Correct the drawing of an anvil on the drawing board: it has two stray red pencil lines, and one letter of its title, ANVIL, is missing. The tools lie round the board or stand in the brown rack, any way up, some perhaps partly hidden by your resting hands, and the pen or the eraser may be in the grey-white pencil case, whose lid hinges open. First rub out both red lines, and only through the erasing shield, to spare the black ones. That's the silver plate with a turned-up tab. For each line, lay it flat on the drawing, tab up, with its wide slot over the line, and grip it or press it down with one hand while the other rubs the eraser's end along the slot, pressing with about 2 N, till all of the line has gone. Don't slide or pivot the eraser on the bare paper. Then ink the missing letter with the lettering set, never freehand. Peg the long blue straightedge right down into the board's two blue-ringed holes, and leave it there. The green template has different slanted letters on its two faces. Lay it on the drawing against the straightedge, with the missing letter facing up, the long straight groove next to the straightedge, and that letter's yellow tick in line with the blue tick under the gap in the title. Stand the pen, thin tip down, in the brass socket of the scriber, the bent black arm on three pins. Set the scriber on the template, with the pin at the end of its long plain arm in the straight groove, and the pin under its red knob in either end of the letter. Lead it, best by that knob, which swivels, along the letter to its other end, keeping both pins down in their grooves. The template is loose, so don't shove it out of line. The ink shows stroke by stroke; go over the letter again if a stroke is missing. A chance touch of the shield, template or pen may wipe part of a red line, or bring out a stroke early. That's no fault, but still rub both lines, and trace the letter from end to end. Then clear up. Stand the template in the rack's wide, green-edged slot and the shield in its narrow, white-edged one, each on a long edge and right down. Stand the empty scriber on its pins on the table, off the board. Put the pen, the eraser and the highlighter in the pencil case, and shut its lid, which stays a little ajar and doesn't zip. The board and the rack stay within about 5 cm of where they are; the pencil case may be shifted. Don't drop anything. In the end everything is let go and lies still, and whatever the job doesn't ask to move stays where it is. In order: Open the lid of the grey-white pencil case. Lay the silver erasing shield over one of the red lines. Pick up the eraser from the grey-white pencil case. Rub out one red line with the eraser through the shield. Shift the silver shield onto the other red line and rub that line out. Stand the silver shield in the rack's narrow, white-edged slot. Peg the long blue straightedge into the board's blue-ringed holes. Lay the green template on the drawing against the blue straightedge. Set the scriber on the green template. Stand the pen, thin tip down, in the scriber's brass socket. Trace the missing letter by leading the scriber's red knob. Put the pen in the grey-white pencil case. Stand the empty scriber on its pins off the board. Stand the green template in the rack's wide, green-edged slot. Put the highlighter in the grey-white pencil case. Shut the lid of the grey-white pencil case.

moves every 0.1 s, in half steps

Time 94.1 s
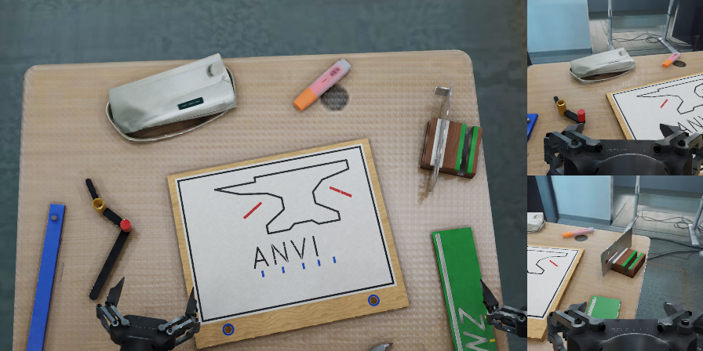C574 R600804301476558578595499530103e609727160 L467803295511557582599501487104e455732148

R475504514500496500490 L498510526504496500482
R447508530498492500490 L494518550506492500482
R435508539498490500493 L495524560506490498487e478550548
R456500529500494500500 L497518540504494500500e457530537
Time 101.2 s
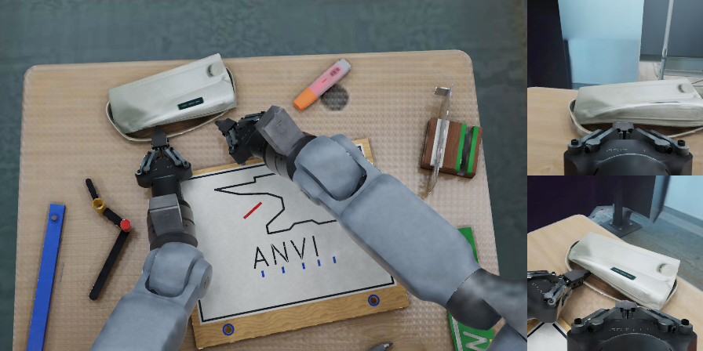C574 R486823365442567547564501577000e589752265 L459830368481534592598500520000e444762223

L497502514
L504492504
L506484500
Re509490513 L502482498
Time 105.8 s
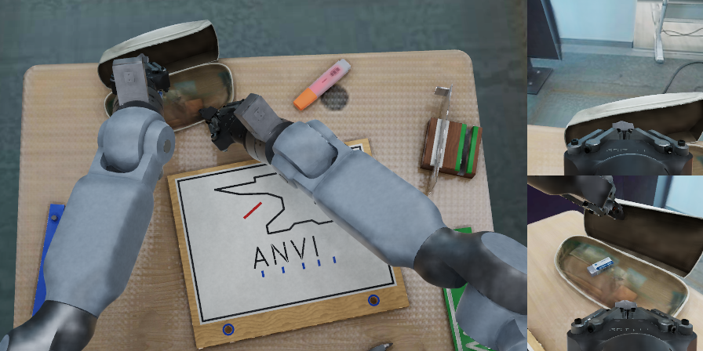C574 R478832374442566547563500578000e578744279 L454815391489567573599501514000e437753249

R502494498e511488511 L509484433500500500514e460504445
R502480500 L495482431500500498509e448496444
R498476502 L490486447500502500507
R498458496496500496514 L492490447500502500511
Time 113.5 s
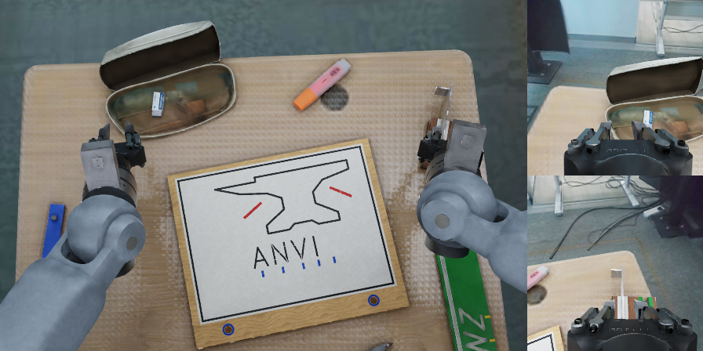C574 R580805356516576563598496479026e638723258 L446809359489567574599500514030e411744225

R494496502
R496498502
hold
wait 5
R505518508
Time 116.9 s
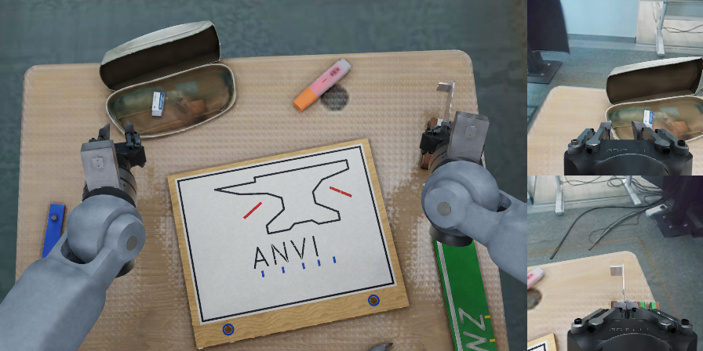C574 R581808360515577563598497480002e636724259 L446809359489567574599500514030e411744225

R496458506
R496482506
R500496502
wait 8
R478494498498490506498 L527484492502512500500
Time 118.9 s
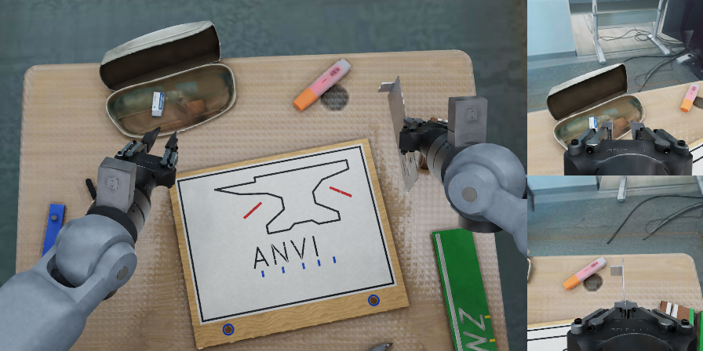C574 R562800358483580557599513510002e641717259 L468797352519562576597498477026e400733223

R460490493495482510498 L551464486506526498500
R454490492495480512498 L558462482506528498500
R462492493495482510498 L551466484506524500500
R464492495495480510498 L553464484506526500500
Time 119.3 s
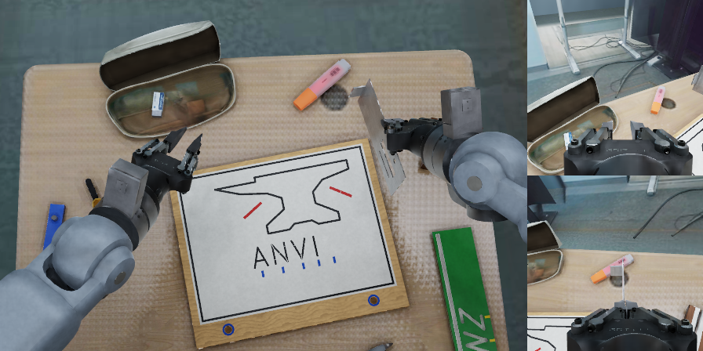C574 R551797356467580550594523526002e641715261 L480790348535558573590499457025e397729225

R458492495495478512498 L558464480506530498500e483472517
R466494497495482510498 L547464486506524498500
R456492495495478512498e496478528 L523482494502512500500
R441488491495472514498e491474537 L508492499
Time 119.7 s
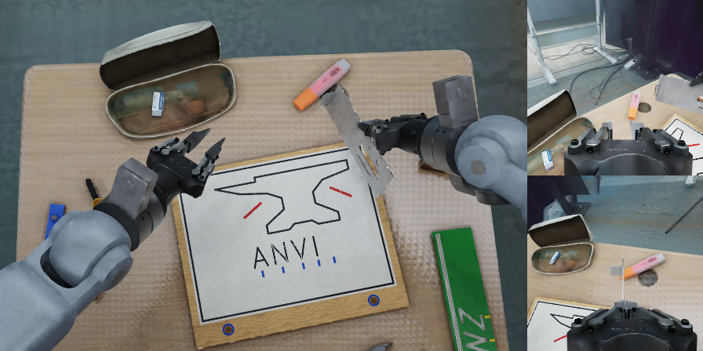C574 R543795354454579541587531538002e641713263 L488785346545556569584499446025e395725227

R440486493493470513498
R438488493493470515498
R440488493493472515498
R440490493493472513498e470478552
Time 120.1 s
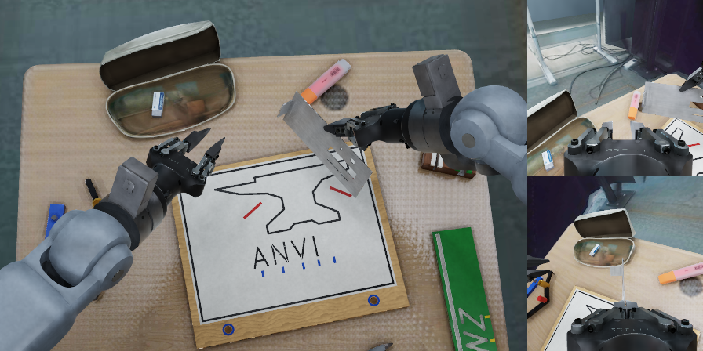C574 R530792351438574525572543554002e637711271 L488785346545556569584499445025e395725227

R444488496493474513498e468472556 Le493488508
R456492499495478512498 Le493486508
R468496501497482508498
R482502501498490504498
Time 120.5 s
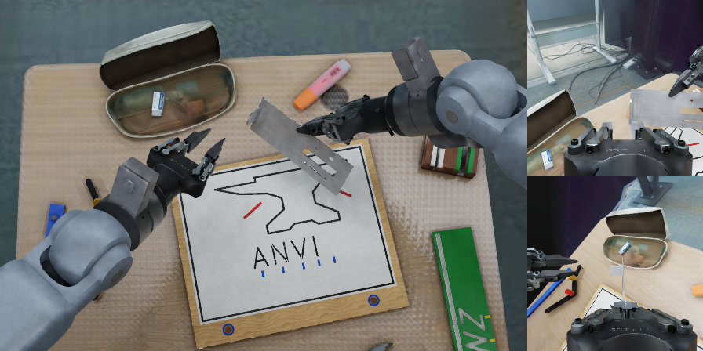C574 R519789350428568510557551564002e631707280 L488785346546557569584499445025e394724228

R484498503498494504498e484470529
R482498497498492504498e483464533
R482498499500490502498
R486498501498492504498
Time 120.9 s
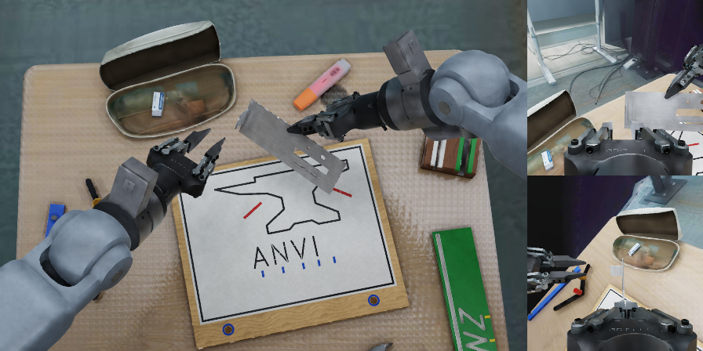C574 R515788349425566504551554567002e628703285 L488785346545557569584499445025e394724228

R486500501498494504498
R488500501500494502498e482476525
R486500499498492504498e480470526
R490500501498494502498 Le496490506
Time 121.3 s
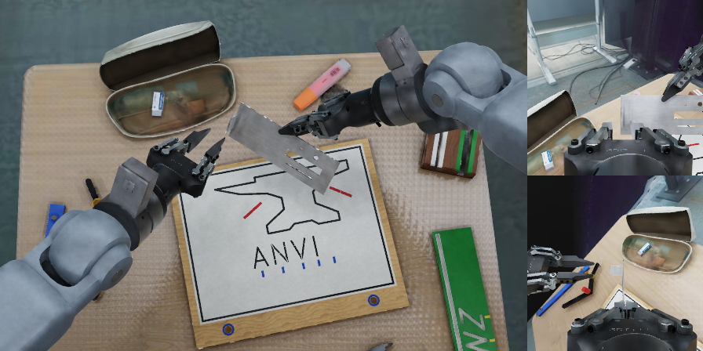C574 R512787348423564499546556568002e625700289 L488785346545557569584499445025e394724228

R496502506 Le496490506
hold
hold
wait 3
L509514515
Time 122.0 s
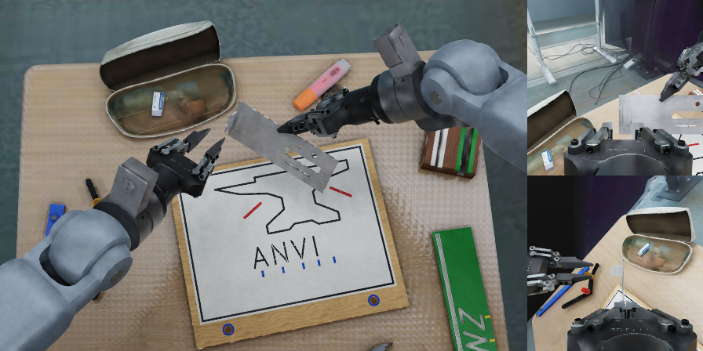C574 R512788349423564499546556568002e624700289 L488785347545556569584500445025e394723229

L514524525502498498500
L514526525
L508524521
L507518519
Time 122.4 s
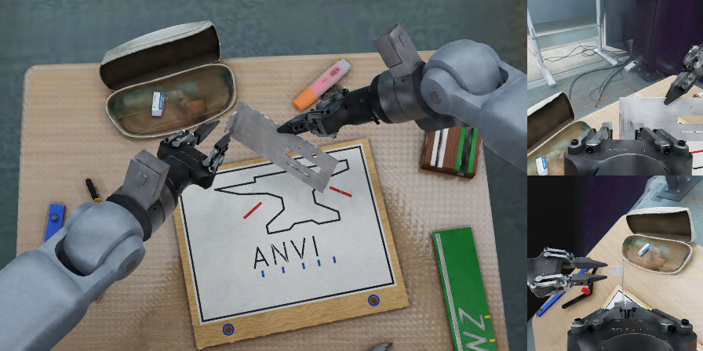C574 R512788349423564499546556568002e624700289 L491789351545555570584499446025e398728232

L507516515
L505514512500500498500
L503508508
L501510508
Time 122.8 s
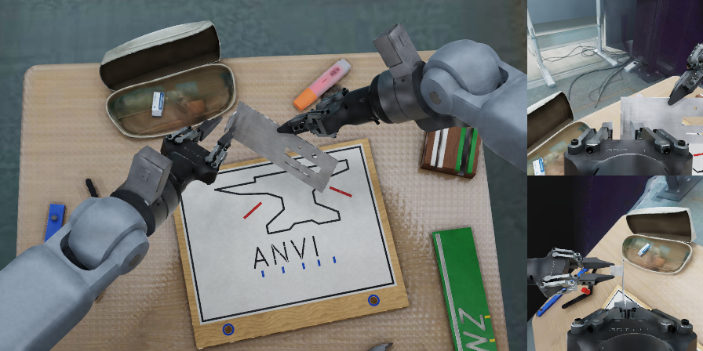C574 R512788349423564499546556568002e624700289 L492791353546555570584499446025e399729234

L507508509
L507510511
L505510510
L502508506500500502475
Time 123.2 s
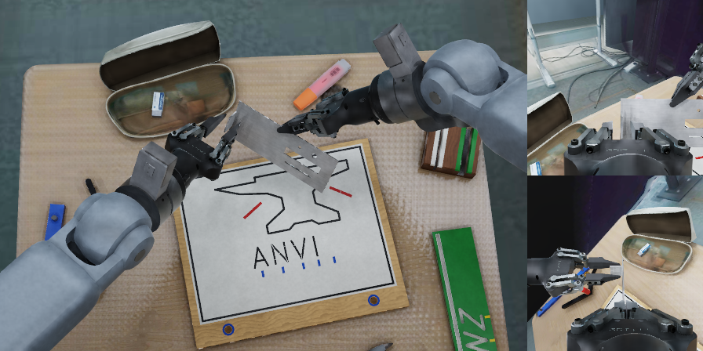C574 R512788349423564499546556568002e624700289 L493792355546555570584499446020e401731235

L502504502500500500475
L500502500500500500485
hold
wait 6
R500500498500500500522
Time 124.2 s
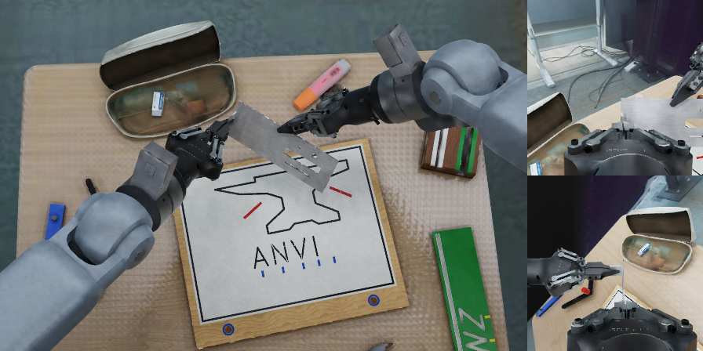C574 R512788349423564499546556568004e624700289 L493792355546555570584499446003e401731235

R500500500500500500522
R500500500500500500517
R500500500502500500505
hold
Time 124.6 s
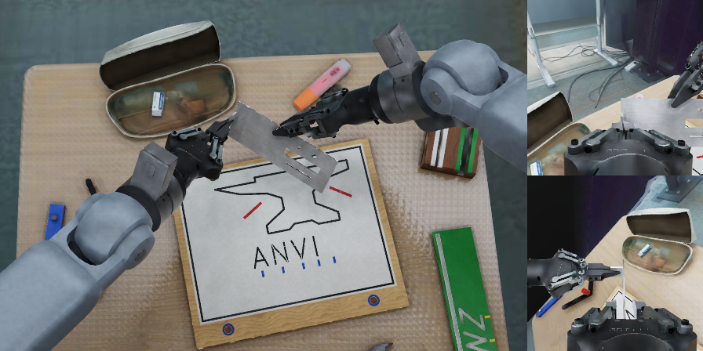C574 R511788349423564499546556569022e624700289 L493793355546555570584499446003e401731235

hold
hold
R522486500
R540468501
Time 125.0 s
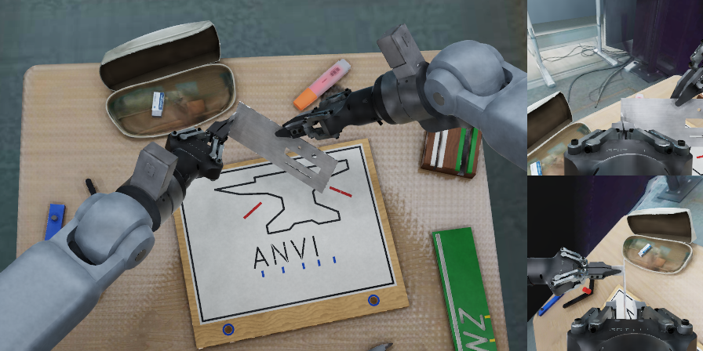C574 R512787348423564499546556569022e625699289 L493793355546555570584499446003e401731235

R548458504
R544458501e525454492
R524476500e510464499
R508492501
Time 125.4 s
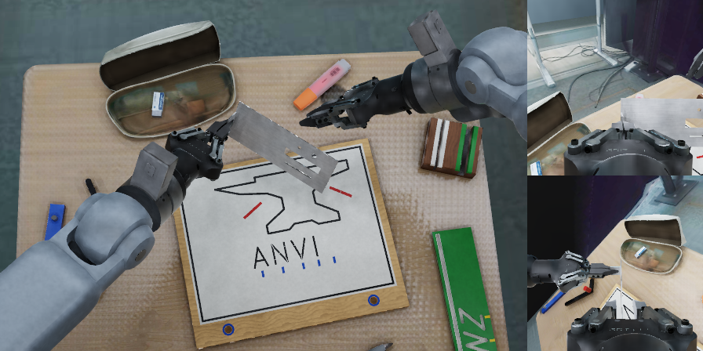C574 R521779350423564500546556569022e630692286 L493793355546555570584499446003e401731235

R498500496
hold
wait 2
L493514483488492503498
L487526467473482506498
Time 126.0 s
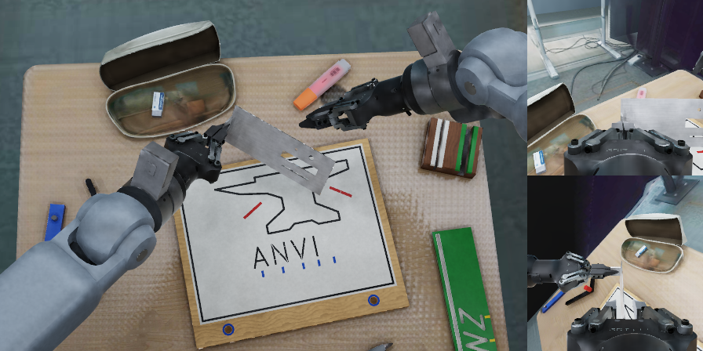C574 R521779349423564500546556569022e630692286 L491796353541561568587497450003e401731235

L493522459472480504498
L495520461474480504498
L489524459471480506498e505500516
L489522459471480506498e502494526
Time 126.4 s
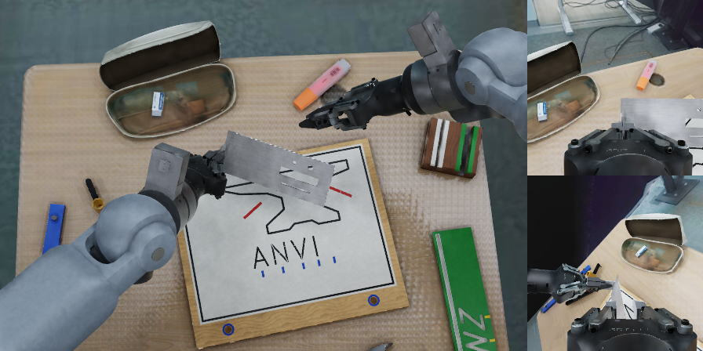C574 R521779349423564500546556569022e630692286 L489801344528576558594491466003e404734236

L485520465473482508498
L489524463471482506498
L489524463472480504498
L485526463471480506498e509496533
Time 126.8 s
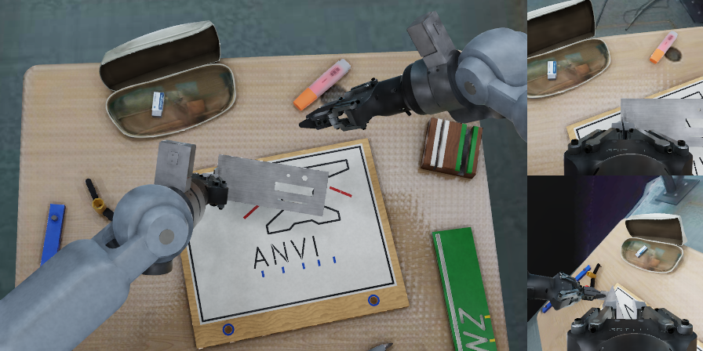C574 R521779349423564499546556569022e630692286 L487806336519587545597489480003e407737239

L483526465471480508498e507490541
L481526466471480508498
L483528465471480506498
L481528464471478508498e509490539
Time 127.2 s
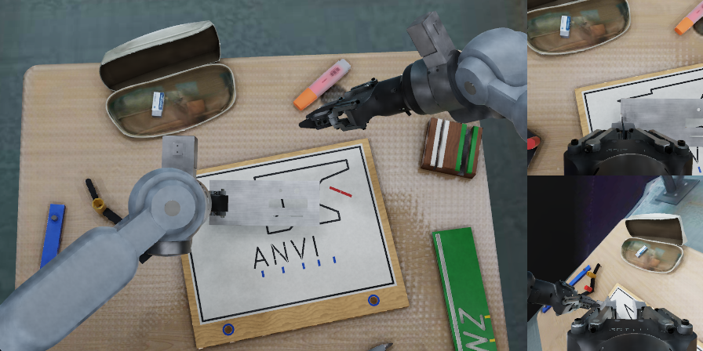C574 R521779349423564499546556569022e630692286 L484813326509597524600491499003e410736247

L480524470473480508498e503478544
L482520476479484506498
L485518481484486505498
L491512487490492503498e494476528
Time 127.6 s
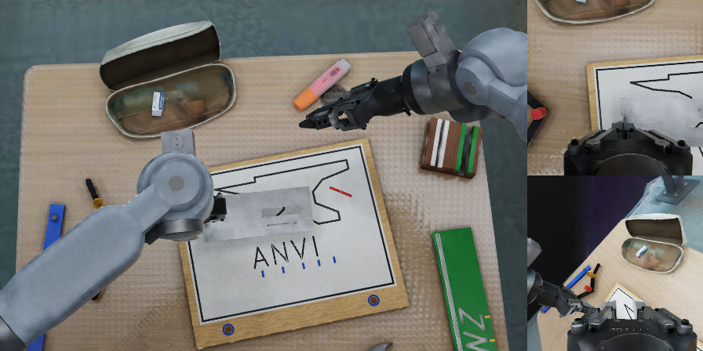C574 R521779349423564499546556569022e630692286 L481816321504599511599495511003e412735252

L493508491492494503498e489466533
L485508491492494505498
L487510491490494503498
L491510489490494501498e496476524
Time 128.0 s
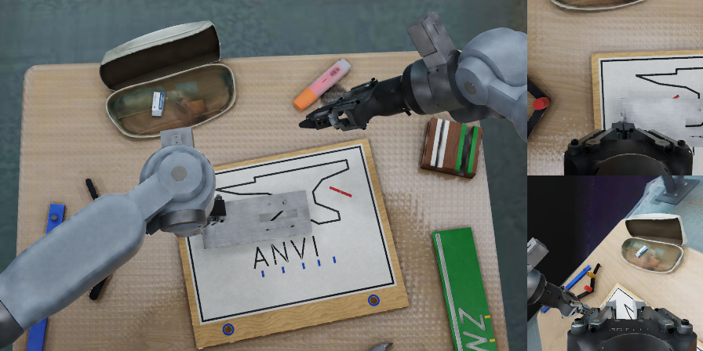C574 R521779349423564499546556569022e630692286 L481818318502600504599497515003e411731257

L491508491492494503498e494468530
L485508493494494506498
L489508493494494504498
L494504496e497482514
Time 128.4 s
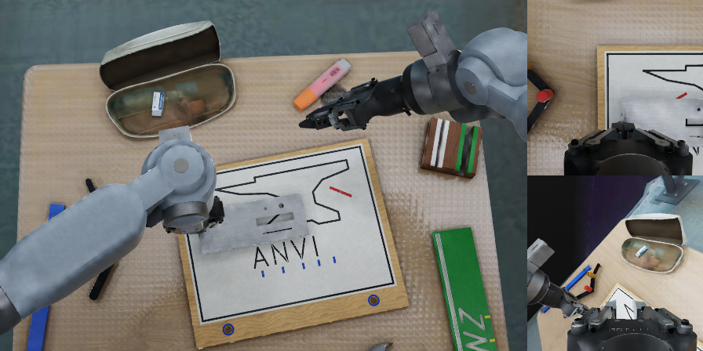C574 R521779349423564499546556569022e630692286 L480820316501600498598500519003e411727261

Le495480514
L492500503
L494502500
L496502500
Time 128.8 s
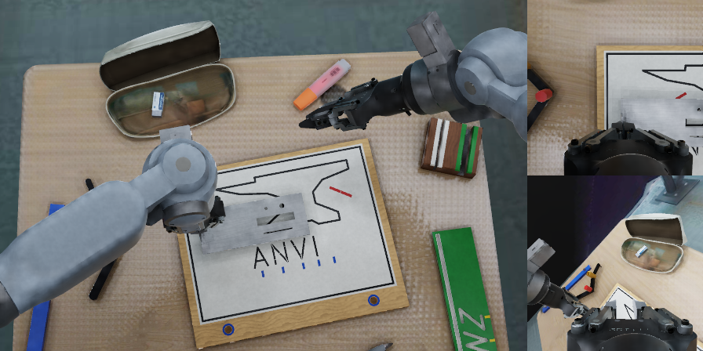C574 R521779349423564499546556569022e630692286 L480820316500600498598500519003e410725263

L496500500
L496500500
L496502500
L496502500
L496500500
L496500500
L496500500
L496500500
L496514500
L496524498502498502498
L498526496
L504520494e499480518
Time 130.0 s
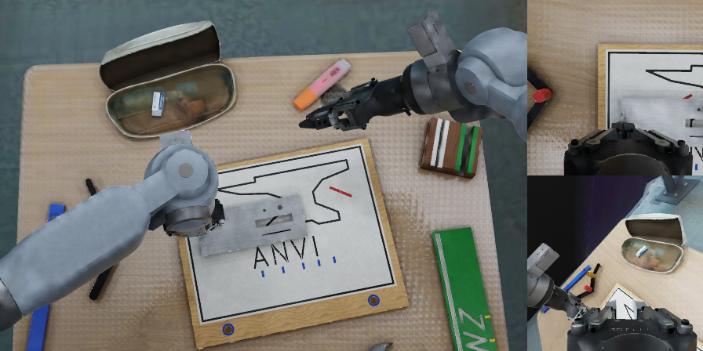C574 R521779349423564499546556569022e630692286 L480824316500600499598500520003e411726263

L500516500e496474522
L494514504
L494512502
L498514500
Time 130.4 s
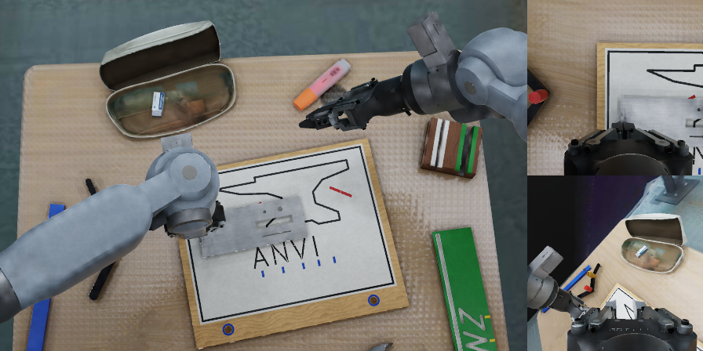C574 R521779349423564499546556569022e630692286 L479826316500600499598501520003e411723265

L500516500e501488510
L500512498e499488510
hold
hold
